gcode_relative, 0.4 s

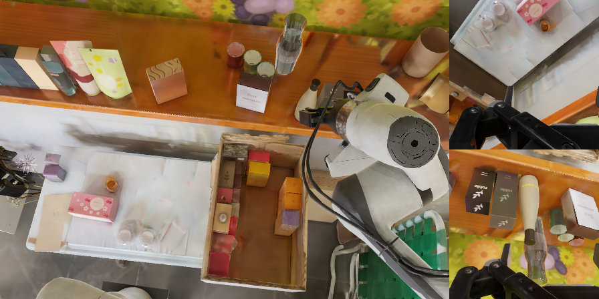R 488 -140 600, 56 15 -81, -25 97 0, 88. L 290 533 519, 22 -22 -95, 71 71 0, 87. Camera 68 37 1350, 37 4 -93, 12 -99 0

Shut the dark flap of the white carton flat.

T1 G91 G1 X-0.2 Y-0.2 Z0.4
T2 G91 G1 X0.0 Y0.0 Z0.0 A0.0 B0.0 C0.0 S87.1
